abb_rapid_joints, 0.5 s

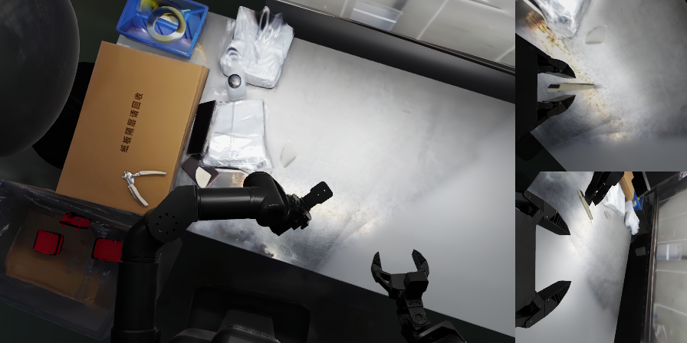R joints 9 -118 53 -137 -80 -32 -21, 358 -356 129, 78 20 -60, 25 -97 0, 94. L joints 85 171 68 -85 134 42 40, 426 -86 47, 19 -20 -96, -70 -71 0, 40. Camera 315 15 1502, 13 3 -99, 19 -98 -1
T_ROB_R: MoveAbsJ [8.7,-117.9,52.9,-136.8,-80.5,-32.0,-20.9], vmax, fine, tool0;
T_ROB_R: g_MoveTo 94.4;
T_ROB_L: MoveAbsJ [84.8,171.3,67.6,-84.7,133.8,42.0,39.9], vmax, fine, tool0;
T_ROB_L: g_MoveTo 39.5;

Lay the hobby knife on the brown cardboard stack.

T_ROB_L: MoveAbsJ [88.0,172.0,68.3,-82.8,132.0,41.6,40.9], vmax, fine, tool0;
T_ROB_L: g_MoveTo 40.4;
